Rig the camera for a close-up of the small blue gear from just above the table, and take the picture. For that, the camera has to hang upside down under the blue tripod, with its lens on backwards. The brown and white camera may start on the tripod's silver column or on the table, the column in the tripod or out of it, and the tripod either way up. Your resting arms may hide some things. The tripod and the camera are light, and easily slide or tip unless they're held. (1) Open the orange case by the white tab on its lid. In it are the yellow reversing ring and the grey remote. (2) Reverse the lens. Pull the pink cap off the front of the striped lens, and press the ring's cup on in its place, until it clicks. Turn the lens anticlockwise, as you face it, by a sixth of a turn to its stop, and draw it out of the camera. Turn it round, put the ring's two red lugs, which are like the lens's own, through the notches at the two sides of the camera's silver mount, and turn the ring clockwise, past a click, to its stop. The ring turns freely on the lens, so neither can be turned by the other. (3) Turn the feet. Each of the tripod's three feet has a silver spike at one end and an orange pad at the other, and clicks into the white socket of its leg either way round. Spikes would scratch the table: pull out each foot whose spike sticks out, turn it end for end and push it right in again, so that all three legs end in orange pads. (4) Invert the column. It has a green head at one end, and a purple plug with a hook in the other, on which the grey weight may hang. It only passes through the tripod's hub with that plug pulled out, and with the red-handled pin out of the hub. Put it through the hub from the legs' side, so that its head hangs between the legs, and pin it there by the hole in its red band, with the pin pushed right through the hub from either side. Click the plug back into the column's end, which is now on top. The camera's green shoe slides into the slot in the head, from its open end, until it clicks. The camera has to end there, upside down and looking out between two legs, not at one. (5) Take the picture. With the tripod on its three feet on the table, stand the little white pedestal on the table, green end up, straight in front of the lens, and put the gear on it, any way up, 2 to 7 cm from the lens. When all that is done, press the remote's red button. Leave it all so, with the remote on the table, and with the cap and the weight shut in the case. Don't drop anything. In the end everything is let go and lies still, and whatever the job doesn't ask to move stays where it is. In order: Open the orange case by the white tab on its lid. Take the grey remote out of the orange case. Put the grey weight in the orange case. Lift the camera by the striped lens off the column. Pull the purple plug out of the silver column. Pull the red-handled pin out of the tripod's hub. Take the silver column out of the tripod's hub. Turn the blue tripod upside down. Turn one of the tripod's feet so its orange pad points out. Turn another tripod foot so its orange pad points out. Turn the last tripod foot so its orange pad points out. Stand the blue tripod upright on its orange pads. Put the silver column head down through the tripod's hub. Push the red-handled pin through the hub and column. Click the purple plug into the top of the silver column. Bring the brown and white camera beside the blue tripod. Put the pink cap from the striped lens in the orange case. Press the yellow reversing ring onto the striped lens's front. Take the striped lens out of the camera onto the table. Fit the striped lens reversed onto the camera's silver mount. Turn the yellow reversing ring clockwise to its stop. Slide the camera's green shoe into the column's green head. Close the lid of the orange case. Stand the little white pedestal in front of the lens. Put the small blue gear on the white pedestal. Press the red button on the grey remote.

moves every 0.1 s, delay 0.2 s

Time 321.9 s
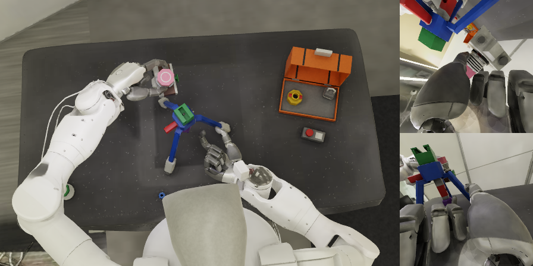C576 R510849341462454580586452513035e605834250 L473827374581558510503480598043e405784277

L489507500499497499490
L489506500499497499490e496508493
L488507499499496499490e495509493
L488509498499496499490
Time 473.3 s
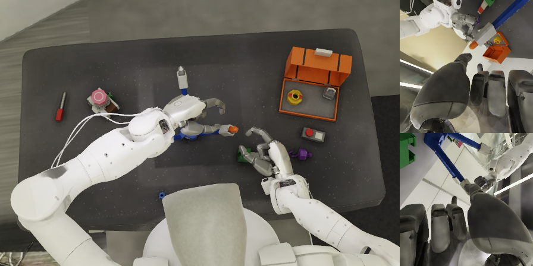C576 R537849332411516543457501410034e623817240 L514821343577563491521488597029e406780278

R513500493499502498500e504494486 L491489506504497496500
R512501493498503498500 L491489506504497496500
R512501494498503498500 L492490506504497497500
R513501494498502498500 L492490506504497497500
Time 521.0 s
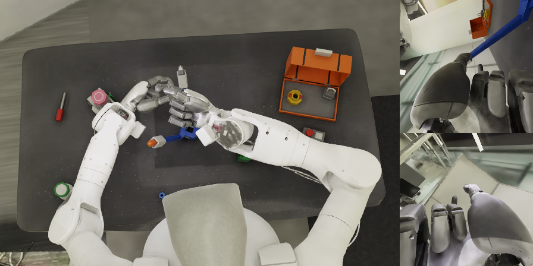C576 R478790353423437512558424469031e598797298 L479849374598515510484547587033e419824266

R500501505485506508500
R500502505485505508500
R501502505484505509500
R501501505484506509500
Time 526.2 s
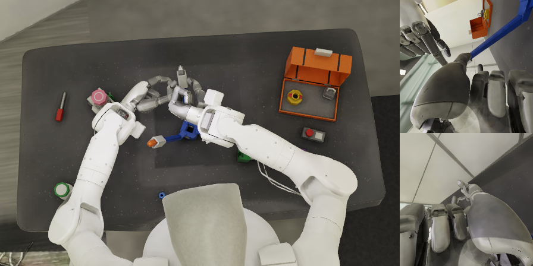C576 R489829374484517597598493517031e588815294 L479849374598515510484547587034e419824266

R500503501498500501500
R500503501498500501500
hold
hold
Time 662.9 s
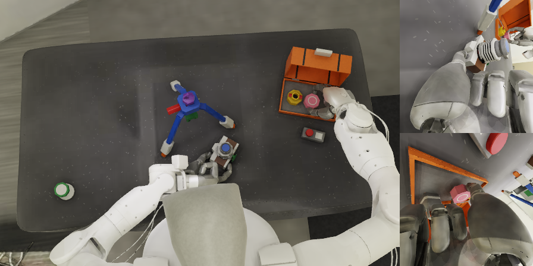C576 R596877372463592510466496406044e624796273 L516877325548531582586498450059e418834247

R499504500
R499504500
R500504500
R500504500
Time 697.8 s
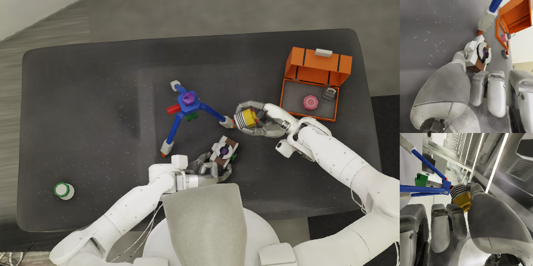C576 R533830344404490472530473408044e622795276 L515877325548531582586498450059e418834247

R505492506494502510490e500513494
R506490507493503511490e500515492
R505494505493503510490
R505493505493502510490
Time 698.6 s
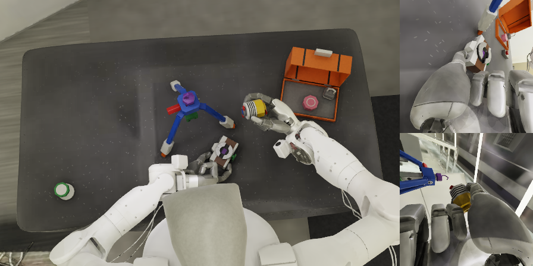C576 R538823349411457486531464412044e621801273 L515877325548531582586498450059e418834247

R505494506493503510490
R505493505493502510490
R506491506493503511490
R505492506494503510490e498511493
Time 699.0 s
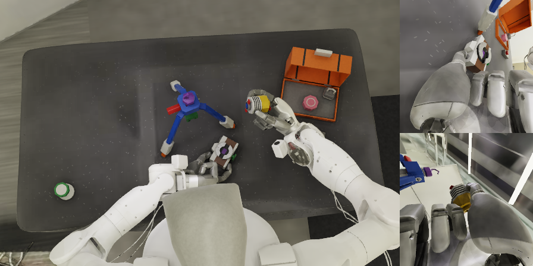C576 R540820352418442495534460415044e621805271 L515877325548531582586498450059e418834247

R505492506494503510490e498513492
R506492506492503512490
R505492506494502510490
R506493506494502511490
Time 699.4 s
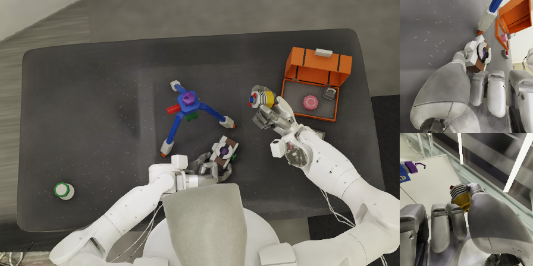C576 R543816355429430505536457417044e620809269 L515877325548531582586498450059e418834247

R509493506493503513490e497512491
R507496504495503509490e497514490
R508501503495503509490
R511501503494503513490
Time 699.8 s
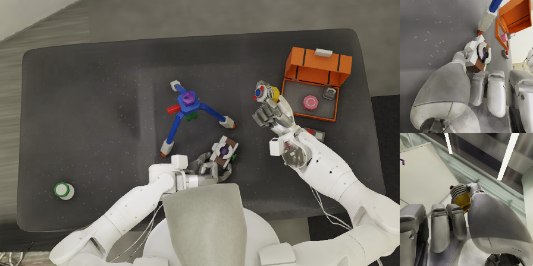C576 R546813357440421514540456419044e620811267 L515877325548531582586498450059e418834247

R510501502496502511490
R510503502497502510490e494515490
R512504502496503511490e492519487
R512507501495503512490
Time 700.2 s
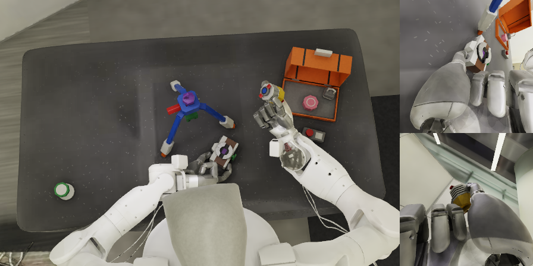C576 R551813359455413521544458420044e618815264 L515877325548531582586498450059e418834247

R512505501496503512490
R512505501496504512490
R513505502496504511490e491517487
R513504502496503511490e489519485
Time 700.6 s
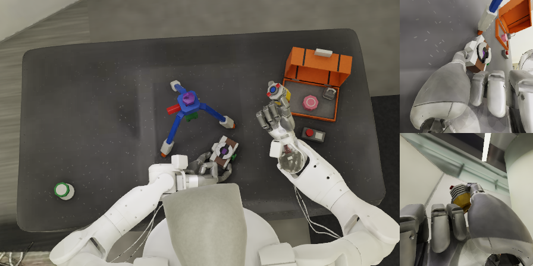C576 R556816359472409529547461421044e615821260 L515877325548531582586498450059e418834247

R512506501496503512490
R512505501496503512490
R512505502496503512490
R512505502497503512490e488515487
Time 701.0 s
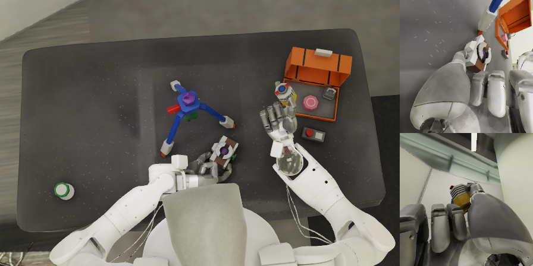C576 R562818360489407535550464421044e612827256 L515877325548531582586498450059e418834247

R513504501497503511490e486517485
R513506501495503511490
R512505502495503512490
R512505501496503512490
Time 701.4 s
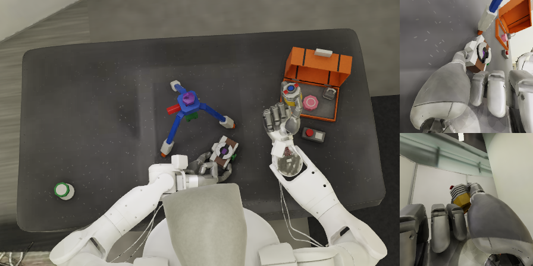C576 R568820361506409541552468421044e608831252 L515877325548531582586498450059e418834247

R512505501497504512490e486513489
R512505501496504511490e484514487
R512506501496503512490
R512506499497503512490
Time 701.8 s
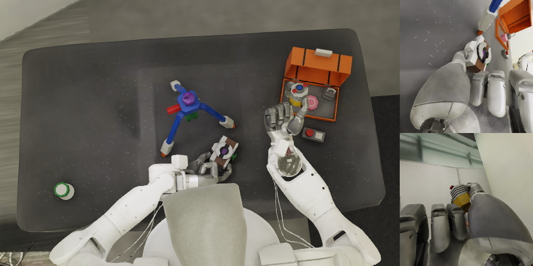C576 R573822362524414545553472419044e605834249 L515877325548531582586498450059e418834247

R510508497497504511490
R510509496497504511490e484511488
R505504497499502507490e484510489
R503506495499502506490
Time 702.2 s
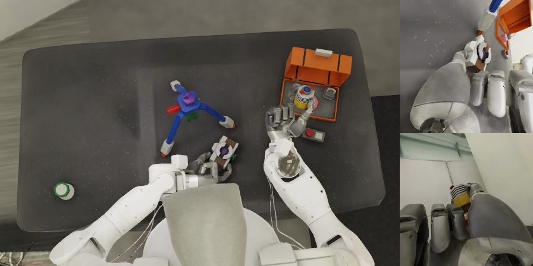C576 R578825361540421547552478418044e601837246 L515877325548531582586498450059e418834247

R505508493499503508490
R506510492499504509490
R506509493499504509490e482509488
R505509493499503509490e480510487
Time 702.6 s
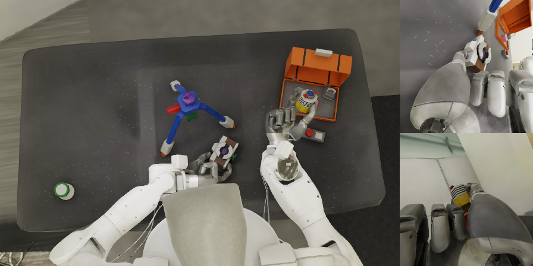C576 R580828358550427546551482416044e596840242 L515877325548531582586498450059e418834247

R504510492499503508490
R505510491499504508490
R505510491499504509490
R503506495500502506490e484505491
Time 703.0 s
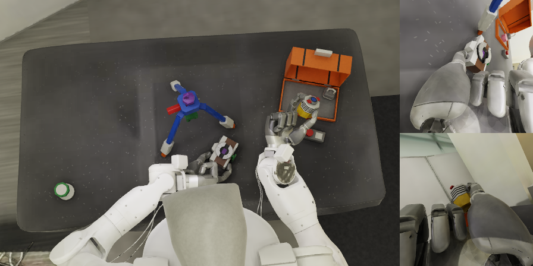C576 R582832355561435544548487413044e590843237 L515877325548531582586498450059e418834247

R503506495500502505490e482506490
R504509492499504507490
R505510491499504509490
R505510492499504509490
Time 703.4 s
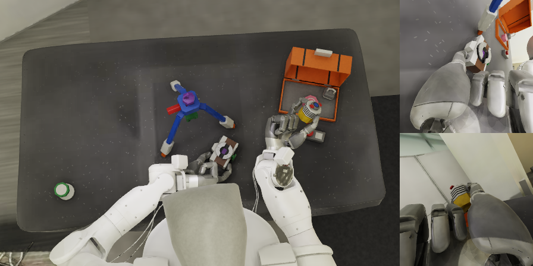C576 R584835352569441542546491411044e585845234 L515877325548531582586498450059e418834247

R503506495499502505490
R503506495499502505490e484503492
R504508493500503508490e481503490
R504510491500504509490
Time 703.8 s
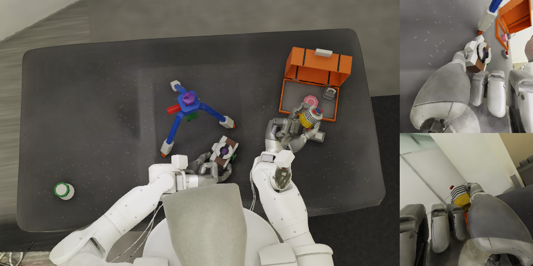C576 R586838350576449539543494410044e581846232 L515877325548531582586498450059e418834247

R505510491499504508490
R503506495499502505490
R503506495499502506490
R505508492499503508490
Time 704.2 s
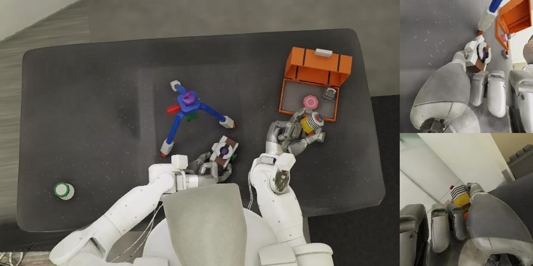C576 R588842346583458536539498408044e576846229 L515877325548531582586498450059e418834247

R505510491499504508490
R505510492500504508490
R503506495500502505490
R503505495499502505490
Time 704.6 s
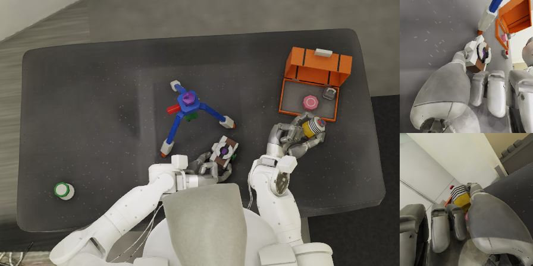C576 R590846343589468532534501406044e574846227 L515877325548531582586498450059e418834247

R504508493499504508490
R505510491499504509490
R505510491499504509490e504499497
R503506495500502505490e508499500
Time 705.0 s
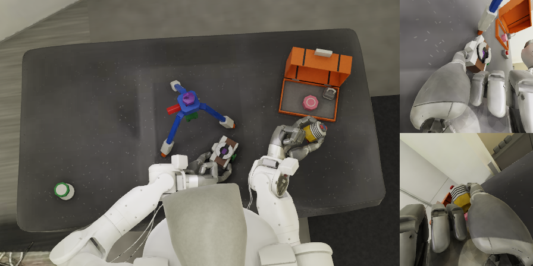C576 R592849340593478528530503405044e572846225 L515877325548531582586498450059e418834247

R503505495500502504490
R504508492499503507490
R505510491499504509490
R505510492499504509490
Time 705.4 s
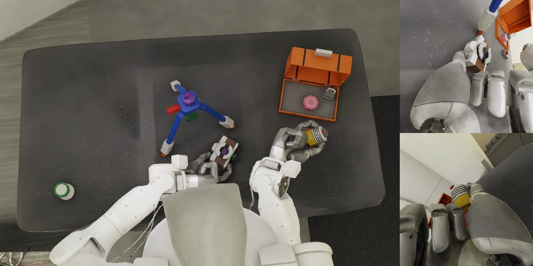C576 R593852337596487524525505403044e573846224 L515877325548531582586498450059e418834247

R503506495500502505490e506499499
R503506495500502505490e508499499
R505508493499503507490
R505509491499504508490
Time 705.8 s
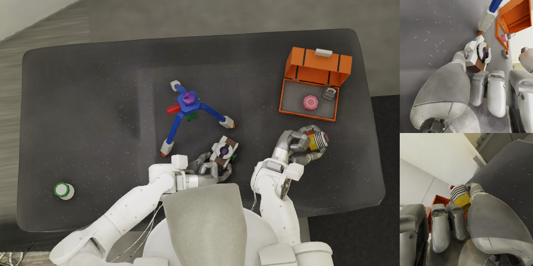C576 R595856335598497520520507402044e572846223 L515877325548531582586498450059e418834247

R505510491499504509490
R503506495500502506490e506499499
R503505495500502505490e509499500
R505508493499503507490
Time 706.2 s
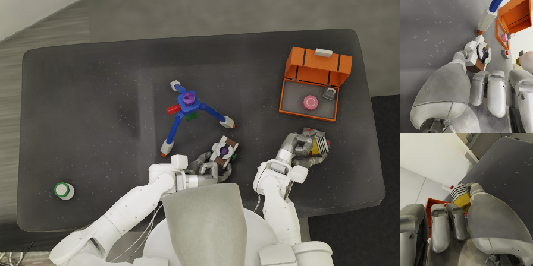C576 R597859332598508515515508401044e572845221 L515877325548531582586498450059e418834247

R505510492499504508490
R505510491499504508490
R503505494499502505490e507499499
R503506495499502505490e509499499
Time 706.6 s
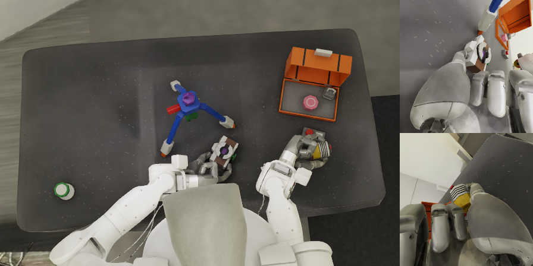C576 R599863328598519510509508401044e574845220 L515877325548531582586498450059e418834247

R504508494500503507490
R504508493500503507490
R504508493499503506490
R503506495499502505490
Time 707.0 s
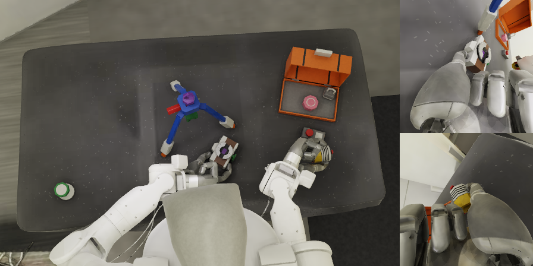C576 R601866326596528506504507400044e575844219 L515877325548531582586498450059e418834247

R502506496500502504490e506499499
R501507497500501503490e507499500
R501507498500501503490
R501506498
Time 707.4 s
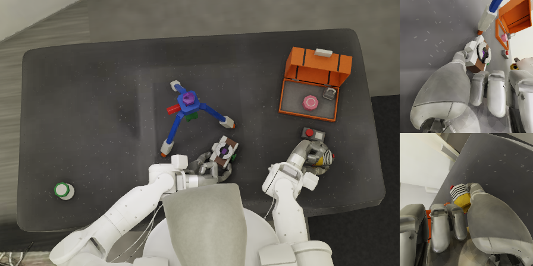C576 R602869324594533503501507400044e575844218 L515877325548531582586498450059e418834247

R501506498500501502490
R501506498
R501504499500500502490e506499500
R500504500e507499501
